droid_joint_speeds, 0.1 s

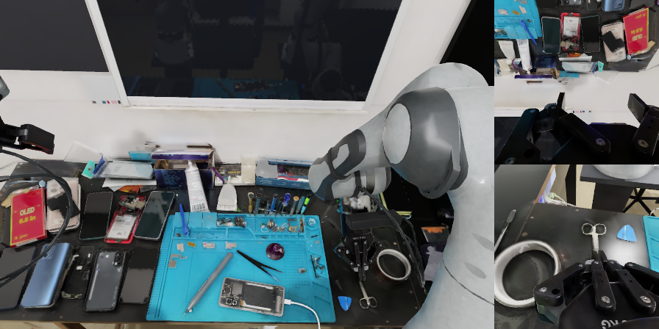R joints 1 26 -2 -133 -8 110 -4, 290 -348 16, -74 -11 -67, -15 99 1, 4. L joints 1 -62 7 -159 5 126 6, 357 358 400, 49 2 -87, 0 100 2, 88. Camera -51 -39 827, 66 -1 -75, 1 -100 2

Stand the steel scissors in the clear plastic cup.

[-0.03, -0.43, -0.01, -0.05, 0.03, -0.27, -0.02, 1.00, 0.00, 0.00, 0.00, 0.00, 0.00, 0.00, 0.00, 0.00]
